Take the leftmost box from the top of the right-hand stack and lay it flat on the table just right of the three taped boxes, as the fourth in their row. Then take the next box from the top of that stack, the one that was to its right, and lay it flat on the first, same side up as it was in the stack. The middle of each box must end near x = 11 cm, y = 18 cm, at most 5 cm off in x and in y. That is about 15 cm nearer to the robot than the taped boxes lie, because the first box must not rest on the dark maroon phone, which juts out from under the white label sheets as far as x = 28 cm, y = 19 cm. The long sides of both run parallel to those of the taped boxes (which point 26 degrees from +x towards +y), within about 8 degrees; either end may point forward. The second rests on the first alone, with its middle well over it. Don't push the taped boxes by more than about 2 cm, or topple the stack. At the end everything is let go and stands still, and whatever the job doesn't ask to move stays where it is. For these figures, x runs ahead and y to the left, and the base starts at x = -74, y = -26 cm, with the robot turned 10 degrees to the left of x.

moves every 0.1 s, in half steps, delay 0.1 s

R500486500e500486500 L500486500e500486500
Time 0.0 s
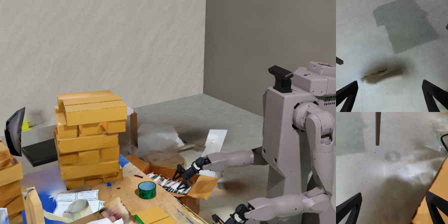C520 R509821806421561487471483594089e657789840 L554822665428563471473513595089e696789715 E500522

R501472502e502472501 L501474502e502472501
R501460502e502460501 L501462502e502460501
R501454504e502454501 L499456502e500454500
R501452504e501452502 L499454502e499452502
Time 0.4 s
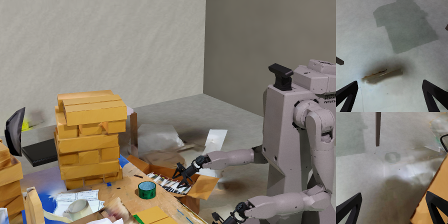C520 R509815806421561487471483594089e657785840 L554816665428563471473513595089e696785715 E500522

R501452502e500452500 L499452502e499452502
R499452502e500452500 L501454502e502452501
R500454500e500454500 L499454502e500454500
R499454502e500454500 L499454502e500454500
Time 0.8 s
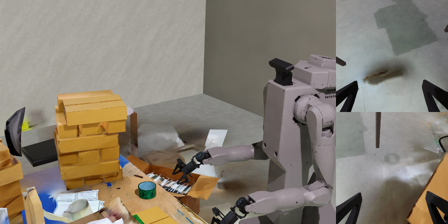C520 R509809806421561487471483594089e657778840 L554810665428563471473513595089e696779715 E500522

R499454502e500454500 L499454502e500454500
R500452500e500452500 L501454502e502452501
R502452501e502452501 L501454502e502452501
R501452502e502452501 L499454502e500452500
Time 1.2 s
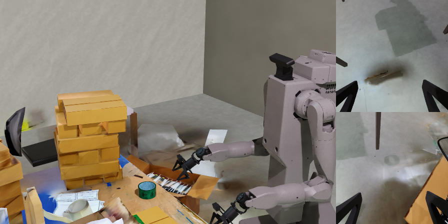C520 R509801806421561487471483594089e657771840 L554802665428563471473513595089e696771715 E500522

R499454502e500452500 L499454502e500454500
R499452502e499454502 L499452502e500454500
R499452502e500454500 L499452504e500454500
R501454502e502452501 L499454502e499452502
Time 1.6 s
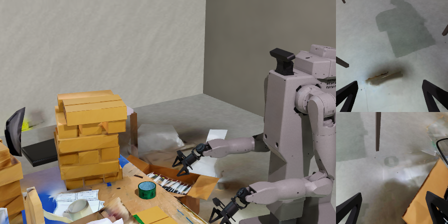C520 R509794806421561487471483594089e657764840 L554795665428563471473513595089e696764715 E500522

R502454501e502452501 L499454502e499452502
R501452502e500452500 L499454504e500452500
R499452502e500454500 L499452502e500454500
R500452500e500454500 L499454502e502454501
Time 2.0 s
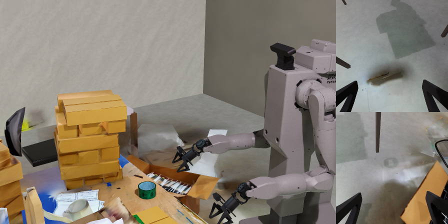C520 R509787806421561487471483594089e657757840 L554788665428563471473513595089e696757715 E500522

R499454502e500452500 L501454502e502454501
R499454502e500452500 L501454502e502452501
R499452502e500452500 L499454502e500452500
R499452502e500452500 L499454502e500452500
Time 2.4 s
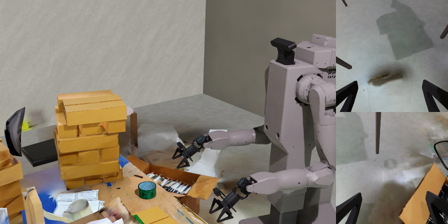C520 R509781806421561487471483594089e657751840 L554782665428563471473513595089e696751715 E500522

R501452502e499452502 L499452502e500454500
R501452502e501454502 L499452502e499454502
R500454500e500454500 L499454502e499454502
R500454500e500452500 L499454502e500452500
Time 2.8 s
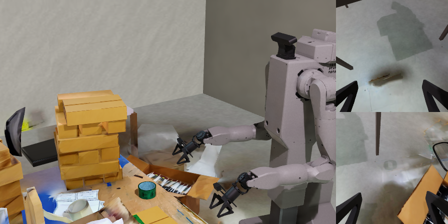C520 R509774806421561487471483594089e657743840 L554775665428563471473513595089e696744715 E500522

R499452502e500452500 L501454502e502452501
R501452502e500452500 L499454502e500452500
R499452502e500454500 L499454502e500454500
R499454502e500454500 L499454502e500454500
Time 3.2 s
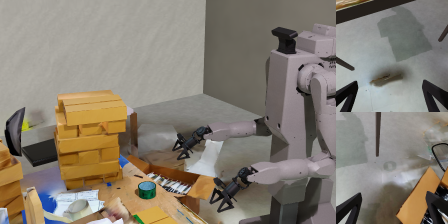C520 R509766806421561487471483594089e657736840 L554767665428563471473513595089e696736715 E500522

R499454502e500454500 L499454502e500454500
R502454501e500452500 L499452504e499452502
R502452501e502452501 L499454502e499452502
R499452502e500452500 L501454502e502452501
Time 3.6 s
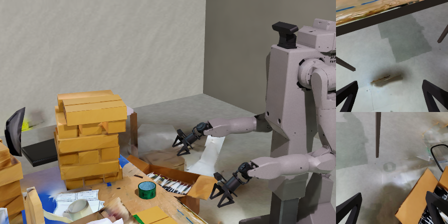C520 R509760806421561487471483594089e657730840 L554761665428563471473513595089e696730715 E500522

R499452502e500452500 L501454502e502452501
R499452502e500454500 L499452502e500454500
R501452502e500454500 L499452502e500454500
R499454502e500454500 L499454502e500454500
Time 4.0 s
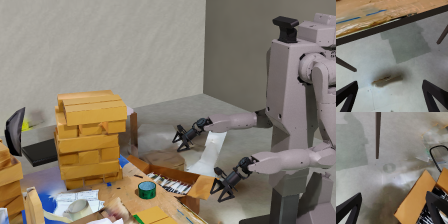C520 R509752806421561487471483594089e657722840 L554753665428563471473513595089e696722715 E500522

R499454502e500452500 L499454502e500452500
R499454502e500452500 L499452502e500452500
R502454501e502452501 L499452502e500452500
R502452501e502452501 L500454500e499454502
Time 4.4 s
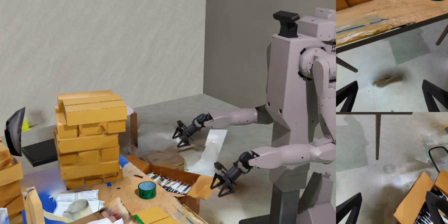C520 R509745806421561487471483594089e657715840 L554746665428563471473513595089e696715715 E500522

R499452502e499452502 L500454500e499454502
R499452502e500454500 L499454502e500454500
R499452502e500452500 L499454502e500452500
R500454500e500452500 L499452502e500452500
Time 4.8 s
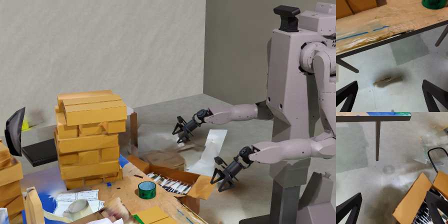C520 R509739806421561487471483594089e657709840 L554740665428563471473513595089e696709715 E500522

R499452502e500452500 L499452502e500452500
R500452500e500454500 L501454502e502454501
R500452500e500454500 L499454502e502454501
R499460502e499460502 L499462502e500460500
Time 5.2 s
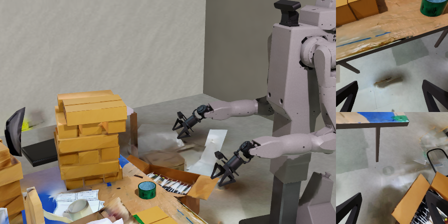C520 R509731806421561487471483594089e657702840 L554732665428563471473513595089e696702715 E500522

R501474502e502474501 L500474500e500474500
R500488500e502484501 L499486502e501486502
R500494500e500488500 L501494502e499488502
R499496502e500490500 L499496502e499490502
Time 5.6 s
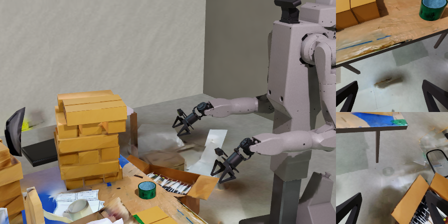C520 R509729806421560487471483594089e657700840 L554730665428562471473513595089e696700715 E497530

Re502490499 L499496502e500490500
L499496502
hold
R501496502
L499496502
R500496500 L500496500
R500496500 L500496500
R500496500 L500496500
R500496500 L500496500
R500494500 L500496500
R500496500 L500494500
R500496500 L500496500
L500496500
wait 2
E461617
R500496500 E461617
E478577
R500496500 E499518
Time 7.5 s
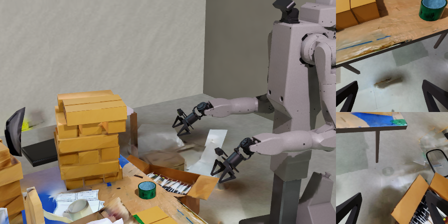C520 R509729806421560487471483594089e657700840 L554730665428562471473513595089e696700715 E492543

R500496500
R500496500
R486476502500502498500 L509496506
R471454502499502496500 L521496509
R451422504497504495500 L526496512
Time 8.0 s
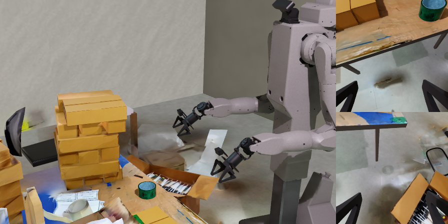C520 R509730807424564489472483594089e654699839 L554729665427562471473513595089e697700715 E492546

R431390501494504497500 L530502513
R423380502494504497500 L531500511
R424384504497504495500 L529496511
R433398512497506495500 L529496509
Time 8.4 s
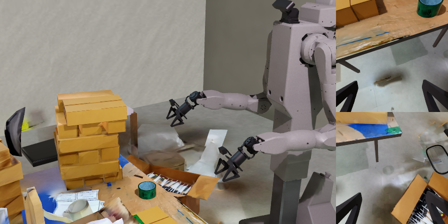C520 R494707806425565488475488596089e640696841 L560730668427562471473513595089e703699717 E492546

R455426503 L519492507
R451420513502504490500e369400698 L519494505
R437408528502506486500e345378698 L521494507
R418378531501508484500e318352686 L525494508
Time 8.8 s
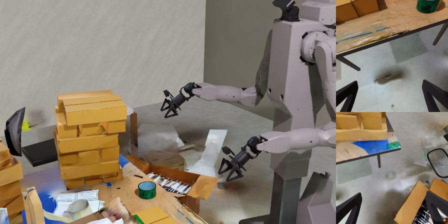C520 R490701804426566486475492596089e625688853 L564730669428563471473513595089e707697718 E492546

R399346535501510484500e301328669 L529498511
R388326543501512482500e294310649 L531498511
R381316548501512480500e295296631 L529496511
R376310553501514480500e302286610 L529496511
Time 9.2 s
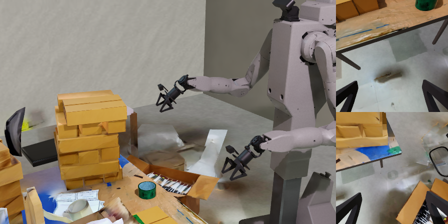C520 R480686803429569485475495597089e609676865 L569730671428563471474513596089e712696720 E492546

R371302558501516480500e309276591 L529498511
R367292558500518478500e314264576 L529496511
R361280561500518478500e318252560 L529496511
R354266564498520477500e320234550 L527496510
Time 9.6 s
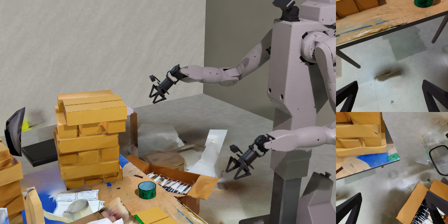C520 R472676802432572486475496597089e596664870 L574730673428563471474513596089e717695722 E492546

R353262568498520477500e331222544 L527496510
R353258572497522479500e340214537 L526496512
R358266575497522479500e355220532 L528496513
R366272580497522481500e370228528 L529496511
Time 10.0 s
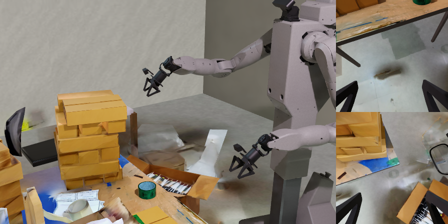C520 R464664801436575486476498597089e583649872 L579730676428563471474513596089e722694724 E492546

R380292582497522483500e390256527 L519496505
R393310584498522488500e409282524 L508496501
R408330583498522489500e425310525 L500494500
R423350579497520491500e442336521 L500494500
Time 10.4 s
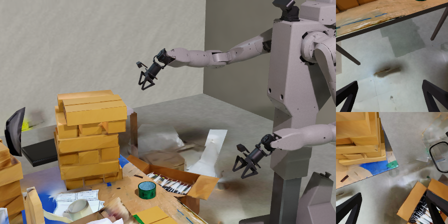C520 R457654802439578487478499598089e575635873 L582731677428563471474513596089e725693725 E492546

R436372573497518493500e456364519 L500494500
R449394563499516496500e469394517 L500494500
R464418551498512498500e480422513 L500494498
R476442537500508502500e489452508 L500496498
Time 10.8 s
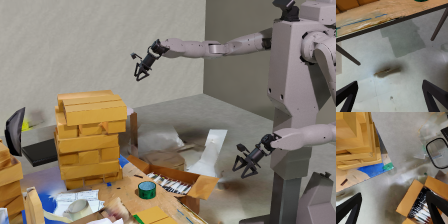C520 R450641809440580490484500599089e571623874 L582731677428563471473513596089e725693725 E492546

R487468518 L500496500
R497492506
R504514501
R502510498 L498496500
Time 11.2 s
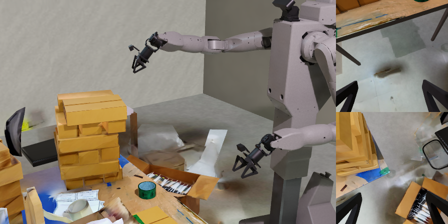C520 R449638812439578491486500599089e570619875 L582731677428563471473513595089e725693725 E492546

L498496500
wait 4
B505502501
B509504503
R500496500 B514506504
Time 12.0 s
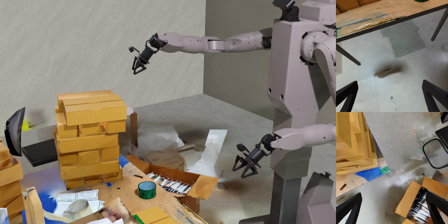C520 R448639811439579491486500599089e569620874 L581731676428563471473513595089e724693724 E492546

B517507504
L500496500 B519508505
B519508505
R500496500 B519509505
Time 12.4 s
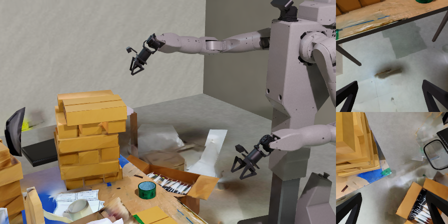C520 R445639807439579491485500599089e565620871 L579731673428563470472513595089e721693722 E492546

R500496500 B519509505
B519509505
B519509505
R500496500 B519508505
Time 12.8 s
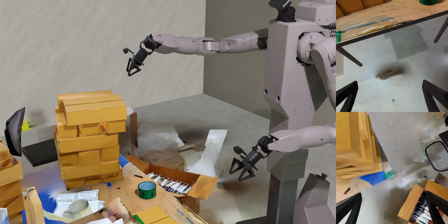C520 R441639801439579490484500599089e560620867 L576731669429563470471513595089e718693720 E492546

R500496500 B519508505
R500496500 B519508505
B519509505
B519509505
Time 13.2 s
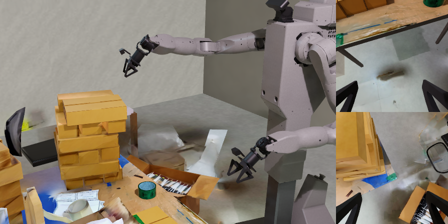C520 R436639795439579489483500598089e555620862 L573731664429563469470513595089e714693717 E492546

B519509505
R500496500 B519509505
R500496500 B519508505
R500496500 B519508504
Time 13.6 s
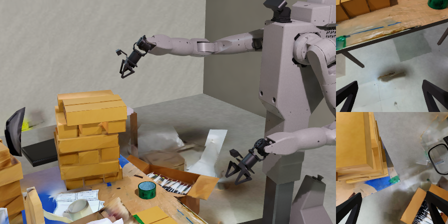C520 R432639790439579489482500598089e551620858 L571731660429563468469513594089e711693714 E492546

B519508505
B519509505
B519509505
B519509505
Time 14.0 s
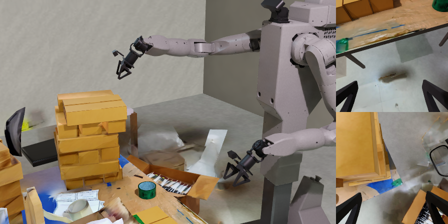C520 R428639784439579488481500598089e545620853 L568731656430563467468513594089e708693711 E492546

R500496502 B519509505
B519508505
B519508505
B519508505
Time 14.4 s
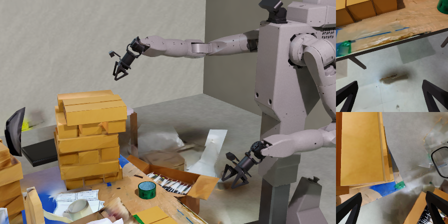C520 R424639778440579488480500598089e541620849 L565731651430563467467513594089e705693708 E492546

B519509505
B519509505
B519509505
R500496500 B519509505
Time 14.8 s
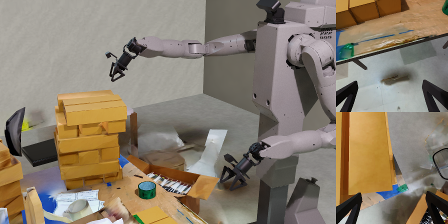C520 R421639773440579487479500598089e537620845 L563731648430563466467513593089e702693706 E492546

B519508505
B519508505
B519508505
B519508505
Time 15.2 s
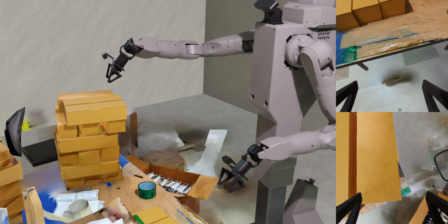C520 R416639767440579486478500597089e532620840 L560731643431563465465513593089e698693703 E492546

B519509505
R500496500 B519509504
B519509504
R500496500 B519509505
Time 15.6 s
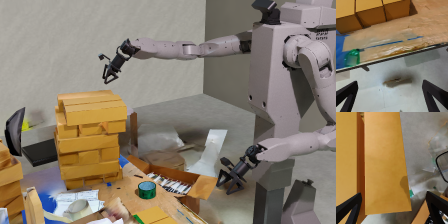C520 R413639762440579486477500597089e528620836 L558731639431563465465513593089e696693700 E492546

B519508505
B519508505
L500496500 B519508505
B519508505
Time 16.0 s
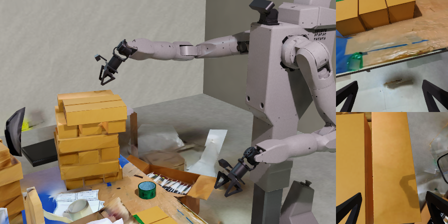C520 R409639755440579485476500597089e523620830 L555731634431563464464513592089e692693697 E492546

B519509505
B519509505
B520509505
B520509505
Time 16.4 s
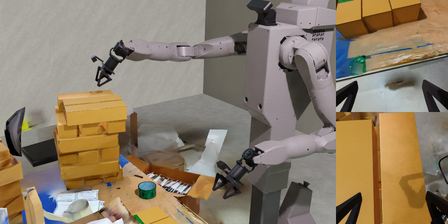C520 R405639749440579485475500597089e518620826 L553731630432563463463513592089e689693694 E492546

B520508505
B519508505
B519508505
B519508505
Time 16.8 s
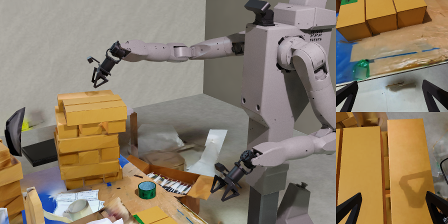C520 R401639743440579484474500596089e514620821 L550731625432563462462513591089e686693691 E492546

B519508505
B519509505
B519509505
B519509505
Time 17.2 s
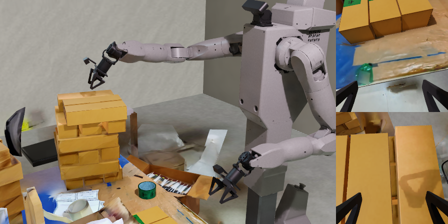C520 R398639738441579483473500596089e510620817 L548731621432563462461513591089e683693688 E492546

L500496500 B519508505
B519508505
B519508505
B519508505
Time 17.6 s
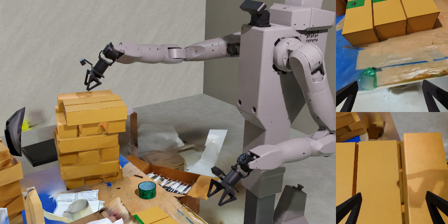C520 R395639731441579483472500596089e505620811 L546731616433563461460513591089e680693685 E492546

R501496498 B519509505
B519509505
B519509505
R499496502 B520508505
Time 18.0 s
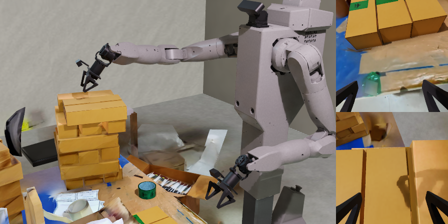C520 R391639725441579482471500596089e501620806 L543731612433563460459513590089e677693682 E492546

B520508505
B520508505
B519508505
B519508504
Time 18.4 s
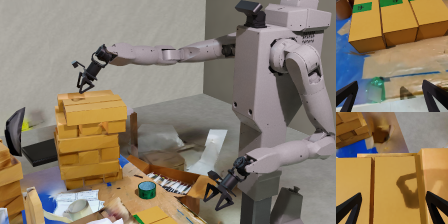C520 R388639719441579481470500595089e497620801 L541731607434563460458513590089e674693679 E492546

B519508504
B519508505
B519509505
B519509505
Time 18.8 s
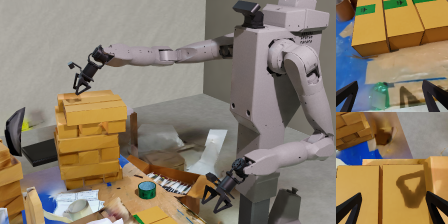C520 R385639713441579481469500595089e493620797 L539731603434563459457513589089e671693676 E492546

B515507504
B510505502
B506503501
hold
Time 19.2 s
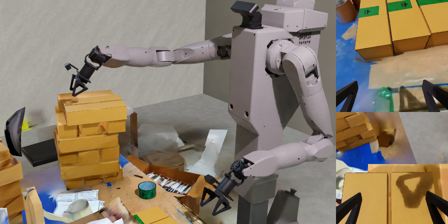C520 R383639710441579481468500595089e490620794 L538731600434563459457513589089e670693674 E492546

hold
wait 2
R477510488 L500496500
R454526475
R444536467499500497500
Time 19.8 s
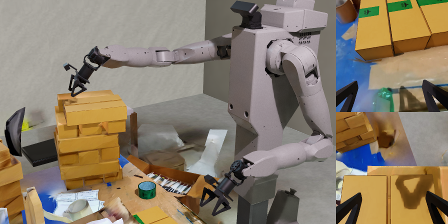C520 R377643708441579481469499595089e489619789 L538731600434563459457513589089e670693673 E492546

R449536459e479468440
R446532462501498498500e478460437
R442512471
R450508485
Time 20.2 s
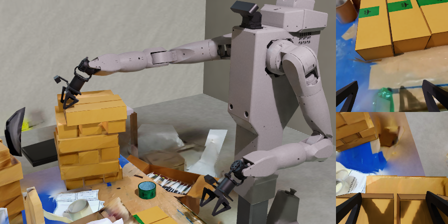C520 R367650703442579480468500595089e486617778 L538731600434563459457513589089e670693673 E492546

R474530482
R489552490e498496480
R494560494e500498487
R515528505
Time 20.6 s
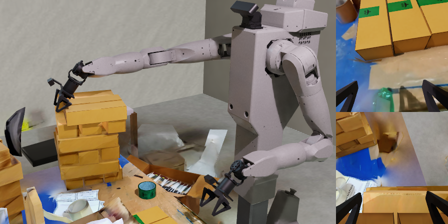C520 R364658699442579479467501594089e485615774 L538731600434563459457513589089e670693673 E492546

R538506518
R555510524
R554518532
R558522533e514498573
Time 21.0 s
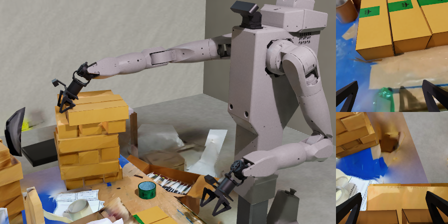C520 R371656701440577479468501595089e486616782 L538731600434563458456513589089e670693673 E492546

R560526528e515492571
R562524528504498495500
R562528528504498495500
R542498519502498494500
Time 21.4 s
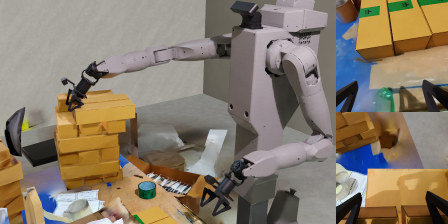C520 R380655704439576479468501595089e489615792 L538731600434563458456513589089e670693674 E492546

R521468514503498492500
R506440506504498495500
R499420502e490448503
R497444497e492458504
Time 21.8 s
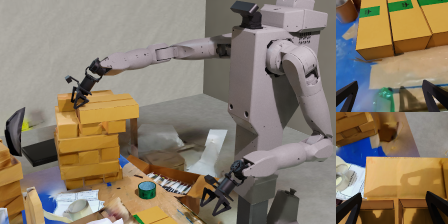C520 R384650706444580480467500594089e489612796 L538731600434563458456513589089e670693674 E492546

R495454496
R495476502
R501498504
R502508505
